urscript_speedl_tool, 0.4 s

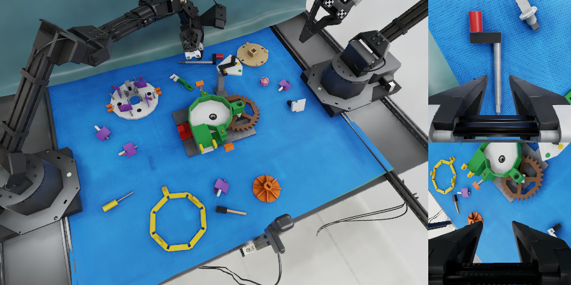R 205 348 449, -54 81 -22, 33 45 83, 36. L -34 596 651, 27 96 7, 0 8 -100, 25. Camera 646, 2 89 46, 100 -2 0

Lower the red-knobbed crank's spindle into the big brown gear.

speedl(in_tool([0.000, 0.000, 0.000, 0.00, 0.00, 0.00]), a=5) # right
rq_move(108) # right
speedl(in_tool([0.004, -0.003, 0.062, 0.01, -0.02, 0.01]), a=5) # left
rq_move(159) # left
